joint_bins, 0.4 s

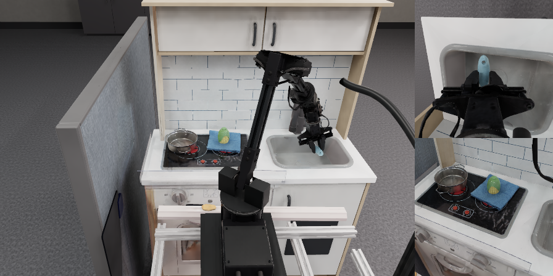R joints -37 23 16 -18 40 -28, 279 -246 47, 5 -29 -95, -8 95 -30, 17. Camera -529 77 576, 85 0 -53, 0 -100 1

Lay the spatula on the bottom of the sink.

124 167 81 124 136 135 0
